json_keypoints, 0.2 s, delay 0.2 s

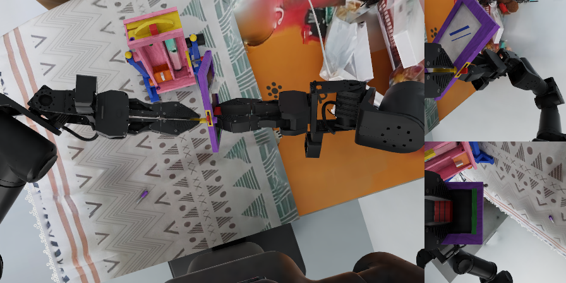R 314 -94 215, 28 93 -23, -58 35 73, 32. L 319 -33 258, -32 -90 -30, -95 30 13, 5. Camera 271 -55 808, -1 -1 -100, -31 -95 1
{"right": {"points": [280.0, -206.4, 242.8, 328.6, -103.7, 196.2, 298.6, -85.3, 234.3]}, "left": {"points": [357.7, 74.8, 293.2, 307.2, -29.4, 259.4, 331.3, -37.0, 256.1]}}

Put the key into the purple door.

{"right": {"points": [278.7, -204.0, 244.2, 317.3, -95.1, 210.2, 305.6, -88.2, 225.0]}, "left": {"points": [377.9, 66.6, 287.9, 314.4, -32.3, 261.6, 331.4, -39.0, 253.3]}}
